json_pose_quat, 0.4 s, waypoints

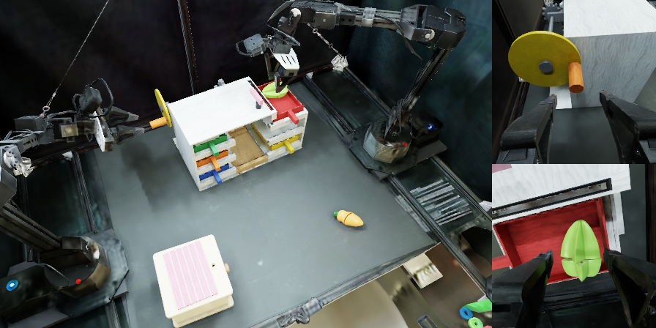R 235 -187 215, 2 23 -97, 98 -18 -2, 53. L 265 219 196, 5 -94 -34, -100 -4 -1, 48. Camera -447 227 889, 54 -25 -80, -43 -90 0
{"right": {"position": [0.235, -0.187, 0.215], "rotation": [0.084, -0.765, -0.633, -0.084], "gripper": 0.053}, "left": {"position": [0.265, 0.219, 0.196], "rotation": [0.394, 0.588, -0.569, 0.419], "gripper": 0.048}}

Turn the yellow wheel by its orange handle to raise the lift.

{"right": {"position": [0.240, -0.188, 0.244], "rotation": [0.084, -0.768, -0.629, -0.091], "gripper": 0.052}, "left": {"position": [0.265, 0.219, 0.197], "rotation": [0.393, 0.588, -0.569, 0.419]}}
